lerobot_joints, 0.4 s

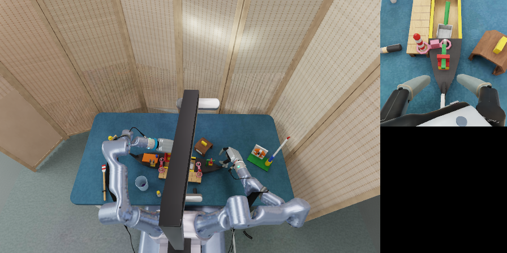R joints 4 -73 54 -125 -14 37 -57, 378 -223 178, 4 66 -75, 100 -8 -3, 37, tips 3 70 132, 5 129 139, -7 87 84, -25 86 81, -44 91 80. L joints -90 -75 37 -61 108 64 -16, 439 115 128, 21 17 -96, 1 -98 -17, 8, tips -1 77 133, 1 110 140, 11 83 87, 29 83 82, 48 89 80. Camera -164 -31 1333, 55 0 -83, 2 -100 2
{"right_j1.pos": 4.1, "right_j2.pos": -72.9, "right_j3.pos": 53.8, "right_j4.pos": -125.5, "right_j5.pos": -13.8, "right_j6.pos": 36.8, "right_j7.pos": -56.5, "right_grip.pos": 37, "right_thumb_x.pos": 3.1, "right_thumb_y.pos": 69.7, "right_thumb_z.pos": 132.1, "right_index_x.pos": 5.0, "right_index_y.pos": 129.0, "right_index_z.pos": 139.3, "right_middle_x.pos": -6.9, "right_middle_y.pos": 86.8, "right_middle_z.pos": 83.7, "right_ring_x.pos": -25.1, "right_ring_y.pos": 86.3, "right_ring_z.pos": 80.8, "right_little_x.pos": -44.3, "right_little_y.pos": 90.8, "right_little_z.pos": 80.2, "left_j1.pos": -89.8, "left_j2.pos": -75.2, "left_j3.pos": 36.9, "left_j4.pos": -61.1, "left_j5.pos": 108.2, "left_j6.pos": 64.0, "left_j7.pos": -15.8, "left_grip.pos": 8, "left_thumb_x.pos": -0.7, "left_thumb_y.pos": 76.7, "left_thumb_z.pos": 133.1, "left_index_x.pos": 1.1, "left_index_y.pos": 110.4, "left_index_z.pos": 139.5, "left_middle_x.pos": 11.1, "left_middle_y.pos": 82.8, "left_middle_z.pos": 86.9, "left_ring_x.pos": 29.0, "left_ring_y.pos": 83.5, "left_ring_z.pos": 82.3, "left_little_x.pos": 47.8, "left_little_y.pos": 89.5, "left_little_z.pos": 80.0}

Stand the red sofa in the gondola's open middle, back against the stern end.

{"right_j1.pos": 4.1, "right_j2.pos": -72.9, "right_j3.pos": 53.8, "right_j4.pos": -125.5, "right_j5.pos": -13.8, "right_j6.pos": 36.8, "right_j7.pos": -56.5, "right_grip.pos": 40, "right_thumb_x.pos": 3.0, "right_thumb_y.pos": 70.4, "right_thumb_z.pos": 132.0, "right_index_x.pos": 5.1, "right_index_y.pos": 128.1, "right_index_z.pos": 139.1, "right_middle_x.pos": -6.9, "right_middle_y.pos": 86.8, "right_middle_z.pos": 83.7, "right_ring_x.pos": -25.1, "right_ring_y.pos": 86.3, "right_ring_z.pos": 80.8, "right_little_x.pos": -44.3, "right_little_y.pos": 90.8, "right_little_z.pos": 80.1, "left_j1.pos": -86.0, "left_j2.pos": -81.3, "left_j3.pos": 36.9, "left_j4.pos": -51.9, "left_j5.pos": 110.0, "left_j6.pos": 67.0, "left_j7.pos": -17.1, "left_grip.pos": 0, "left_thumb_x.pos": -0.7, "left_thumb_y.pos": 76.6, "left_thumb_z.pos": 133.1, "left_index_x.pos": 1.1, "left_index_y.pos": 110.3, "left_index_z.pos": 139.5, "left_middle_x.pos": 11.1, "left_middle_y.pos": 82.8, "left_middle_z.pos": 86.9, "left_ring_x.pos": 29.0, "left_ring_y.pos": 83.5, "left_ring_z.pos": 82.3, "left_little_x.pos": 47.8, "left_little_y.pos": 89.5, "left_little_z.pos": 80.0}
